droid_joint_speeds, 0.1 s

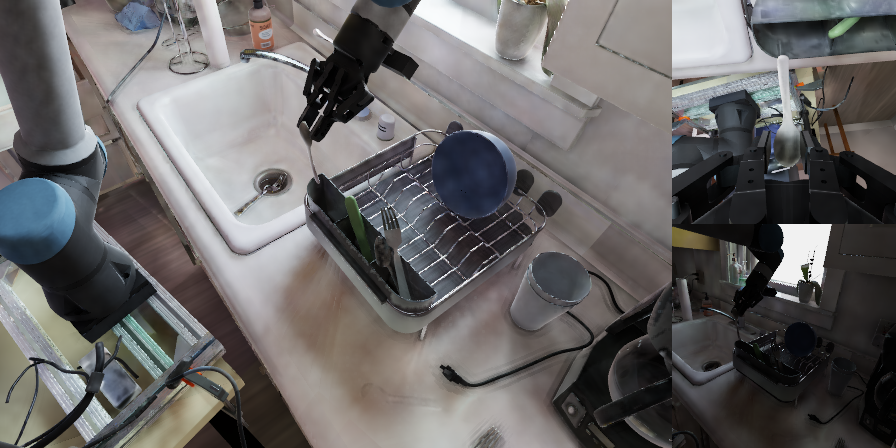R joints -220 -73 80 -55 -112 -13, 361 -248 289, -72 10 -69, -25 -96 12, 26. Camera 5 -588 683, 47 39 -79, 64 -77 0

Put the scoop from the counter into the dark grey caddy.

[-0.01, 0.04, 0.11, -0.15, 0.00, -0.01, 1.00]
